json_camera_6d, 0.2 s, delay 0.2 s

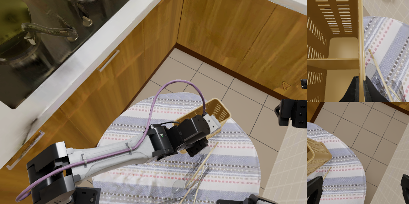R 392 27 591, 5 -6 100, 100 8 -5, 90. L 161 110 719, 61 2 79, 51 76 -41, 4. Camera 854, 0 -40 -92
{"right": {"position": [0.392, 0.027, 0.591], "rotation": [0.073, -0.995, -0.065, 0.996, 0.076, -0.050], "gripper": 0.090}, "left": {"position": [0.161, 0.110, 0.719], "rotation": [0.606, -0.652, -0.455, 0.507, 0.758, -0.410], "gripper": 0.004}}

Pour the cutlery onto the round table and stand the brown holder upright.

{"right": {"position": [0.392, 0.027, 0.591], "rotation": [0.073, -0.995, -0.066, 0.996, 0.076, -0.050], "gripper": 0.090}, "left": {"position": [0.159, 0.101, 0.734], "rotation": [0.606, -0.635, -0.480, 0.538, 0.771, -0.342], "gripper": 0.000}}
